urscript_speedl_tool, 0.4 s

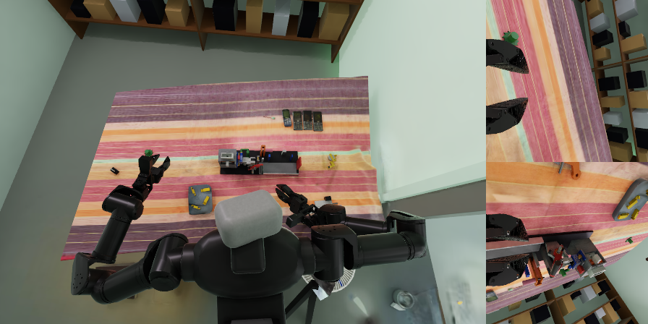R 158 1170 226, -61 44 66, 14 -76 64, 20. L -413 1097 368, 9 60 80, 97 12 -20, 38. Camera 1286, -1 96 30, 100 2 0

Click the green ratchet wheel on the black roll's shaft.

speedl(in_tool([0.000, 0.000, 0.000, 0.00, 0.00, 0.00]), a=5) # right
rq_move(199) # right
speedl(in_tool([-0.034, -0.048, 0.015, 0.12, 0.02, -0.12]), a=5) # left
rq_move(147) # left
